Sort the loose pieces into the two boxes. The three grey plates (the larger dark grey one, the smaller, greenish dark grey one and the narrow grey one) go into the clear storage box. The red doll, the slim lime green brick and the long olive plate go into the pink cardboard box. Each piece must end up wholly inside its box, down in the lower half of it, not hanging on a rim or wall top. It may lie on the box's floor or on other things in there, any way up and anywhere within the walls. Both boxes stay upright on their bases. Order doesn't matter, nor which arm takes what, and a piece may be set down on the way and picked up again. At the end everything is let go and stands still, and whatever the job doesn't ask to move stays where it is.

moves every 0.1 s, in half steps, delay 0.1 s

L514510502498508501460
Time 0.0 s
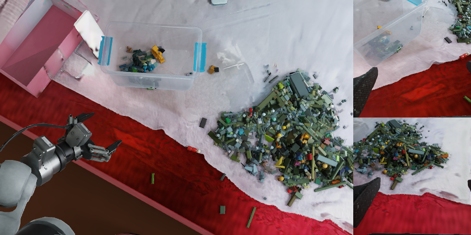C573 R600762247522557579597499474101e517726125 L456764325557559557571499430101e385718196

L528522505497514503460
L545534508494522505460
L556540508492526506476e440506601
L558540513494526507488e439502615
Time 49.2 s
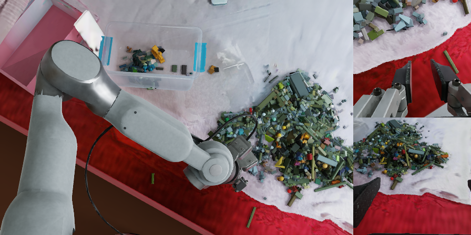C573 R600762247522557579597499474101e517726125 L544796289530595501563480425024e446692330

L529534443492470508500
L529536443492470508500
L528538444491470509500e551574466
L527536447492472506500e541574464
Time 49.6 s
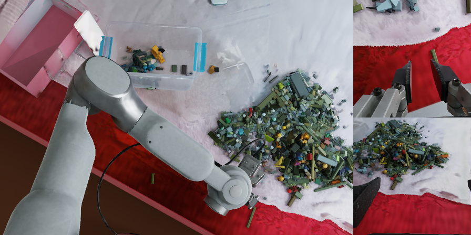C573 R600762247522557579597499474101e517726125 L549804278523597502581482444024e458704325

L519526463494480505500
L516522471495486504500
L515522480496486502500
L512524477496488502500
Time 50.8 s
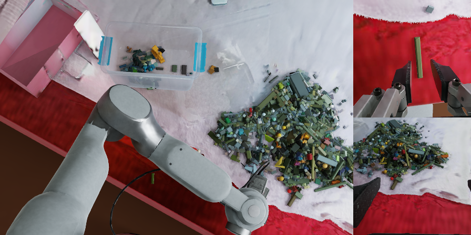C573 R600762247522557579597499474101e517726125 L553814269519598500590482459024e465718317

L503508497
L503502497
Le499510494
hold
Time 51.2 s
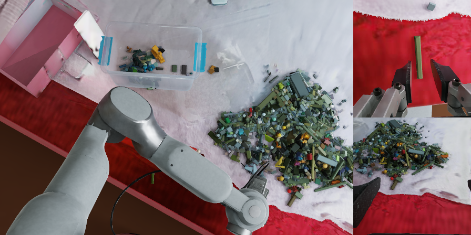C573 R600762247522557579597499474101e517726125 L554815269519598500590482460024e465719316

hold
L503500503
L503498503
hold
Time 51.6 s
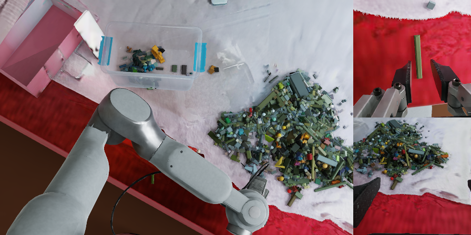C573 R600762247522557579597499474101e517726125 L554815268519598499590482460024e465719316

hold
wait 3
L499506498
L499512498500498500500
L497514497
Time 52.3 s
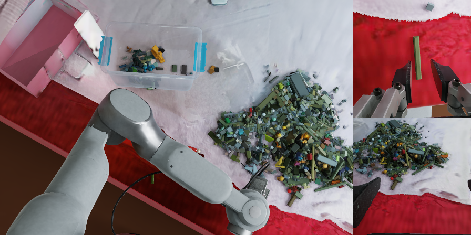C573 R600762247522557579597499474101e517726125 L554815268519598499590482460024e465720316

L497516499
L497516499
L498514501
L497512499
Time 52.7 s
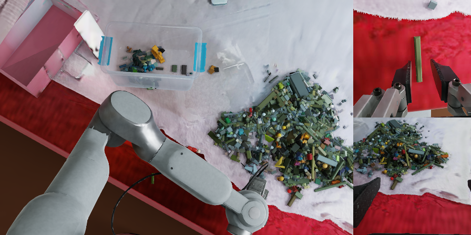C573 R600762247522557579597499474101e517726125 L554818268519598500590482461024e464721315

L497510499e494514492
L497510499e493516490
L497508499
L498508505
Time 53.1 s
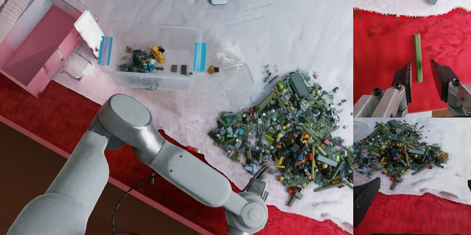C573 R600762247522557579597499474101e517726125 L554819267519598499590482460024e464723314

L498508505
L498510505
L497512503
L500500500
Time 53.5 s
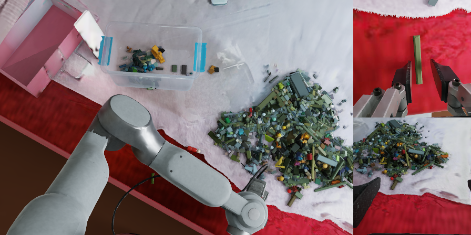C573 R600762247522557579597499474101e517726125 L555819268520598499590482460024e464723313

L500500500
hold
hold
L498504501499500498476
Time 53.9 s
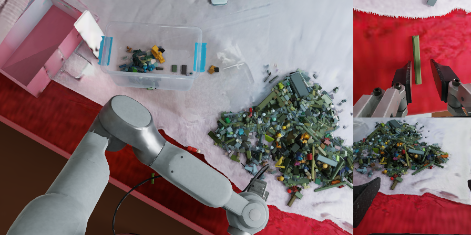C573 R600762247522557579597499474101e517726125 L555819267519598500590482460024e464723313

L498508501499500498476
L496508502500500500485
L496506502501500502495
L496506502501500502495
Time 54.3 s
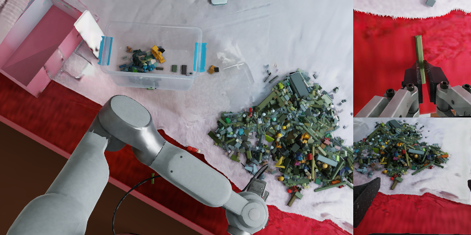C573 R600762247522557579597499474101e517726125 L555819267520598499590481461006e464724313

L496506502500500500495
L496506502
L496506502
L496506502
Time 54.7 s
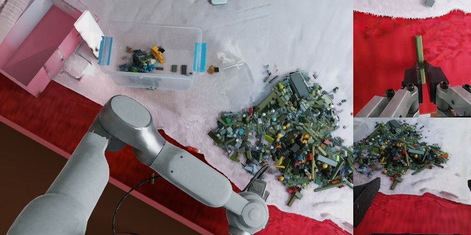C573 R600762247522557579597499474101e517726125 L555819267520598499590481461006e464723314

L495506502
L489488505502504499495
L486472508502508499495
L477456517505516498495
L471448524506522495495
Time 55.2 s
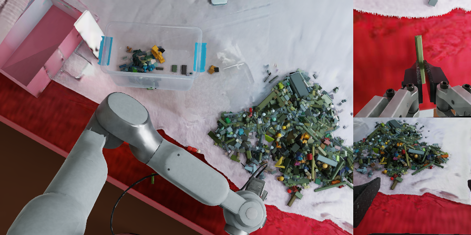C573 R600762247522557579597499474101e517726125 L553815269521598499588481456006e460721316

L461450530508530492495e441464535
L456454533509534491495e430462534
L452456535509534490495
L454456534508536488495
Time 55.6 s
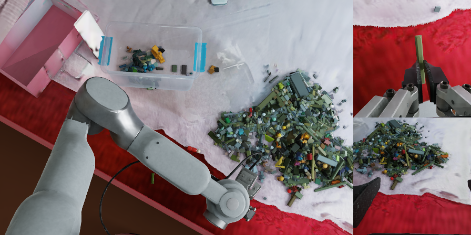C573 R600762247522557579597499474101e517726125 L545806275526597500574480436006e449713322

L447462534507536490495
L449462534507536490495
L449460534507536490495e406452511
L447460534506534489495e403452504
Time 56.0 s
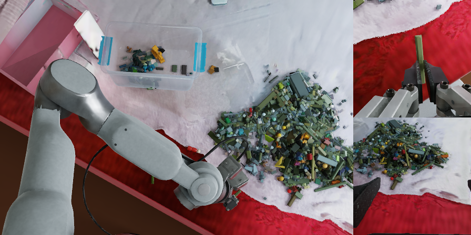C573 R600762247522557579597499474101e517726125 L535799282532595497553479418006e433702326

L451460533503534488495
L450460535504534489495
L448462536504534489495
L448462536501534488495
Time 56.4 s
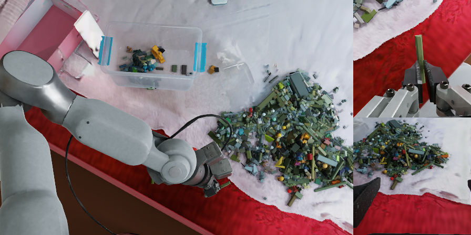C573 R600762247522557579597499474101e517726125 L524790289540591489525477406006e413689325

L446464537501532488495e428422482
L447464539502532490495e439420481
L444468540501530493495
L442472546501526493495
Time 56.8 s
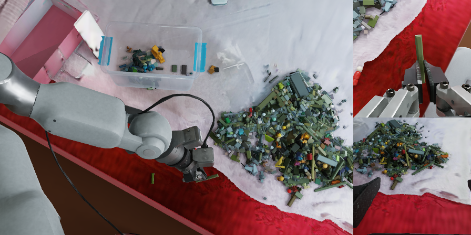C573 R600762247522557579597499474101e517726125 L516784294543588480503476403006e401679321

L439482549501520497495
L440490547501514502495e466458478
L440500547502508505495e475462483
L436506548503504507495
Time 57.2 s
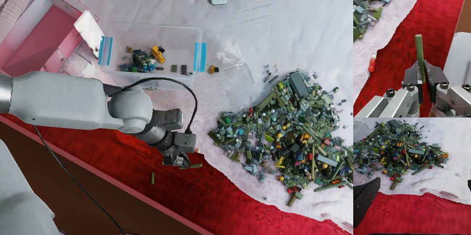C573 R600762247522557579597499474101e517726125 L504782302540588475490477403006e393672316

L437510546503500507495
L438510543503498507495
L439510540502498510495
L439510540502498510495e485480487
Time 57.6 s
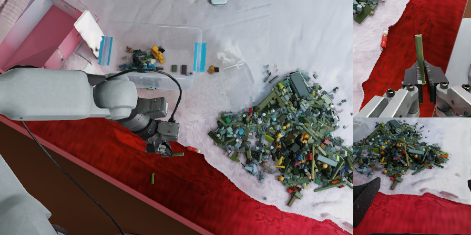C573 R600762247522557579597499474101e517726125 L490784311534591477491478403006e388669312

L442510541502498510495e488478488
L438512543502498510495
L438512543502498510495
L437512541503498507495
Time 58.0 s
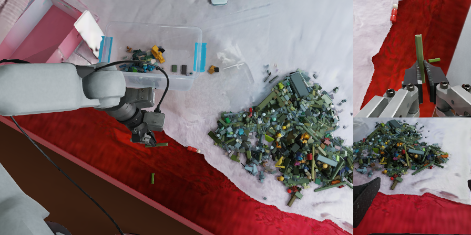C573 R600762247522557579597499474101e517726125 L478786319528593479493480402006e385666310

L439510540503500507495
L441512539502500510495e491488491
L442510541502498510495e496488495
L439510540502500510495
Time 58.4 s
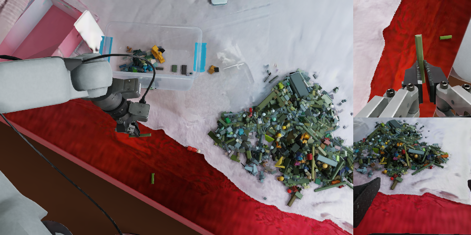C573 R600762247522557579597499474101e517726125 L468788326523595480494481402006e383666308

L439512540504500509495
L439512540504498509495
L438512538501498508495
L439510540501498508495
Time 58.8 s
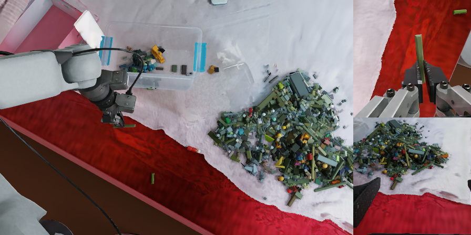C573 R600762247522557579597499474101e517726125 L457791333517597482494483402006e382665307

L437510541504498509495
L439510540504500509495
L440512538501500508495
L439512540501498508495
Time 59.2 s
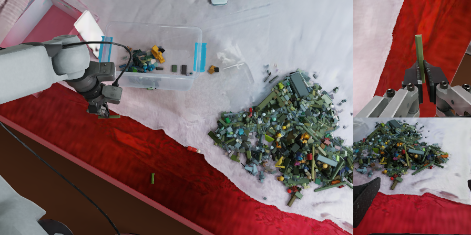C573 R600762247522557579597499474101e517726125 L444793342511598484496485401006e381664306

L438506543502496510495
L438502543502494510495
L442494548502488505495
L443490549502484504495
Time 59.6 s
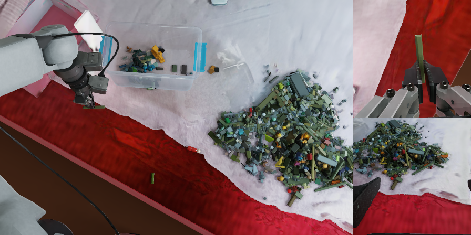C573 R600762247522557579597499474101e517726125 L434793350506599486500486401006e381664306

L446484550502480504495
L449482549501476502495
L452478550501474502495
L451476552501474502495
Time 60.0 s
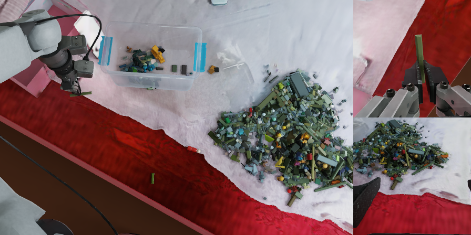C573 R600762247522557579597499474101e517726125 L423791359506599487516486402006e380664305

L456472554501474502495
L454472553501474502495
L455472555501474502495
L455474555502474499500
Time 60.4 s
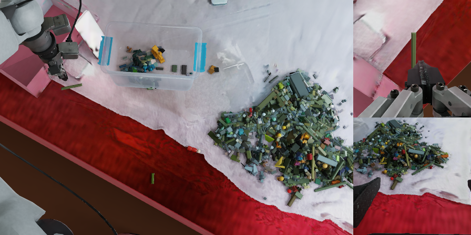C573 R600762247522557579597499474101e517726125 L414785370508599489535487407000e381664306

L454476553503474501500
L451478548501474502500
L500500500500500500500
L500500500500500500500
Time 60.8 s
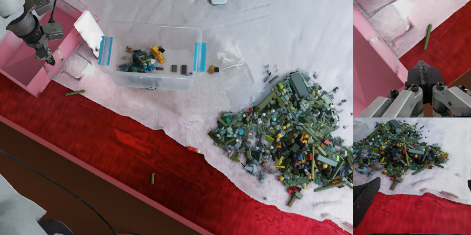C573 R600762247522557579597499474101e517726125 L408782377508599491545489411000e382664307

L504498494
L490496507
hold
hold
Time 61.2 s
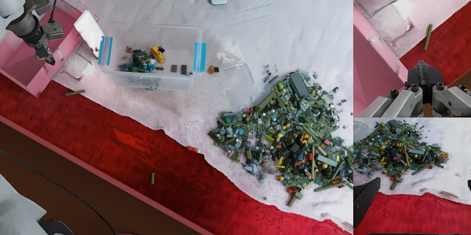C573 R600762247522557579597499474101e517726125 L408782377509599491545487412000e381664306

hold
L507516490504506498524
L512532484507512497524
L520550471510518493520
L524560465511522491506
L525562463511522491500
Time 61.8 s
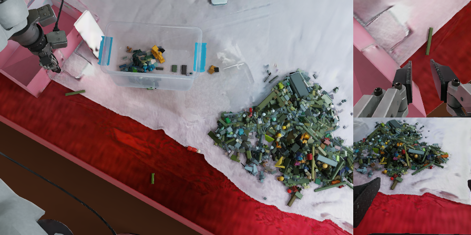C573 R600762247522557579597499474101e517726125 L412792373513599499533494406023e378666303

L523562463511520491500
L518560468509516491500
L511556471504512494500
L507548477503508497500
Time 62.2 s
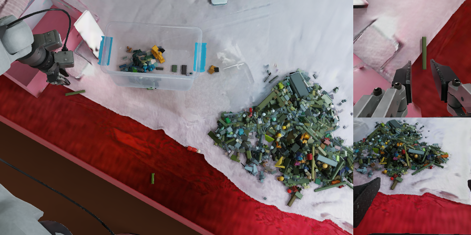C573 R600762247522557579597499474101e517726125 L416801369519598503523499403023e377669302

L501528487
L500524489
L502524495
L498526495
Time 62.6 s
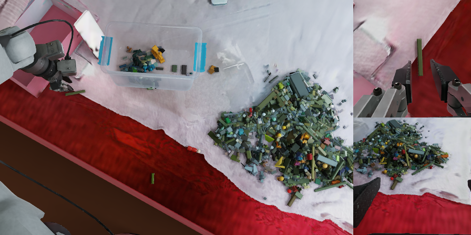C573 R600762247522557579597499474101e517726125 L417807368519598504521500402023e378670303

L497522497
L497518497
L497516497500502500500e501512502
L497514499e500512500
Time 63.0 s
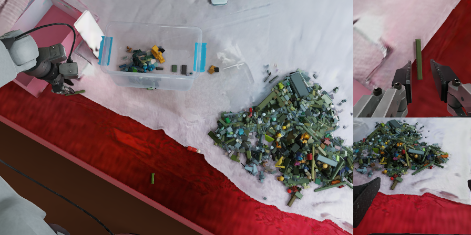C573 R600762247522557579597499474101e517726125 L417810367519598504520500402023e380671305

L499514498
L497512499
L500506500
hold
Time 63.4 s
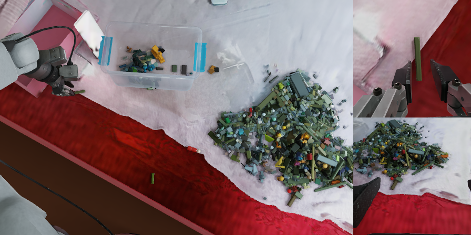C573 R600762247522557579597499474101e517726125 L416812367519598503520500402023e380672306

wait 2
L501504502
L499510503
L497514503
L496514502
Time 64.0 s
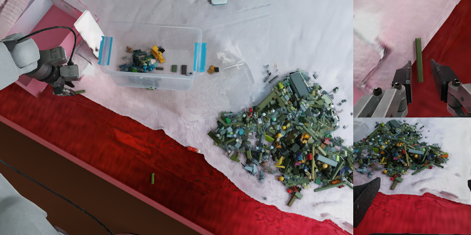C573 R600762247522557579597499474101e517726125 L416814367519598504520500402023e381673307

L498514501
L500512500
L500510500
L500508500
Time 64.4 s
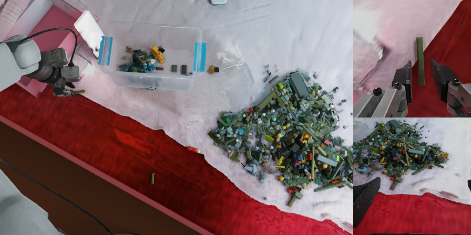C573 R600762247522557579597499474101e517726125 L416816367519598504520500402023e383674308

L497508499
L497508499
L498506501
L500506500
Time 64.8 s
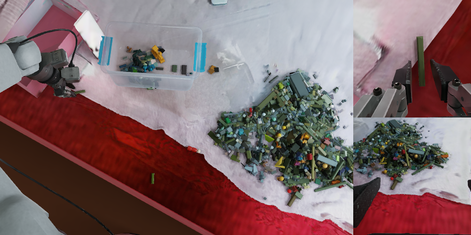C573 R600762247522557579597499474101e517726125 L416817368519598504521500402023e383674309

L500508500
L500500500
L500500500
hold
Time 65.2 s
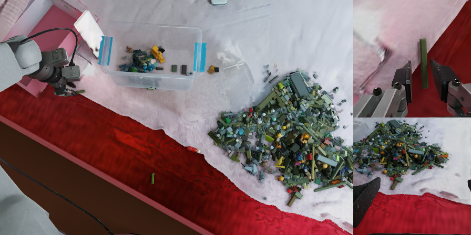C573 R600762247522557579597499474101e517726125 L417817368520598504521500402024e384674309

hold
L497504497500500500476
L497506497500500500476
L497504499500500500485
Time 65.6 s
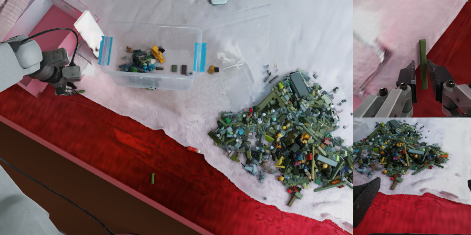C573 R600762247522557579597499474101e517726125 L417818368520598504520500402006e384675309

L497502499500500500495
L499502498500500500495
L499502498500500500495
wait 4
L498484501
L497468503
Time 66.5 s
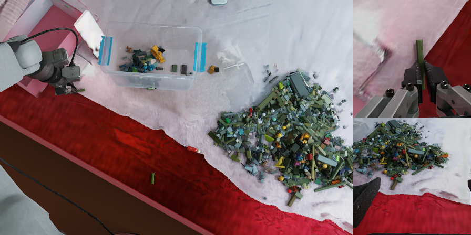C573 R600762247522557579597499474101e517726125 L416817368519598504520500402006e383674309

L499440513498502501495
L500424520499504503495
L501402537499506503495
L499390542497508503494
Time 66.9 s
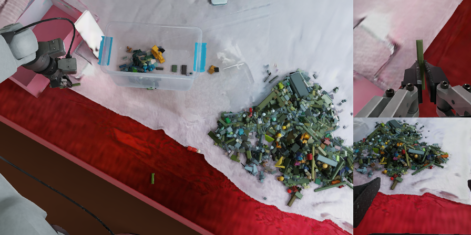C573 R600762247522557579597499474101e517726125 L415804371517599500517497402006e380671306

L491384559500506504494e487490486
L483386565502502504494e492494492
L476422563502488499494
L466456557504476498494
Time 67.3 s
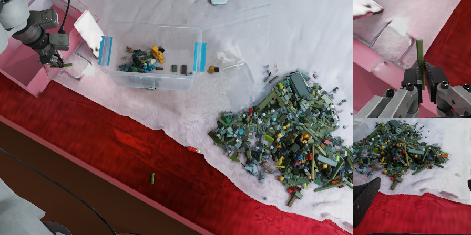C573 R600762247522557579597499474101e517726125 L412784381514599499517497401006e379668304

L454488549504468498494
L448504545505464496494
L444514540503462497494
L445516538503462497494
